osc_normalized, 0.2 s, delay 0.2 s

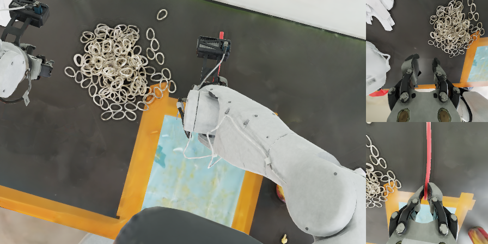R 491 49 47, 44 10 -89, 20 -98 -1, 7. L 392 398 164, 33 1 -94, 1 -100 0, 30. Camera 179 10 1282, 17 6 -98, 33 -94 0

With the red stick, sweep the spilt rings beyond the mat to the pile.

[0.090, 0.078, 0.006, -0.008, -0.013, 0.205, 0.97, 0.000, 0.000, 0.000, 0.000, 0.000, 0.000, 0.50]
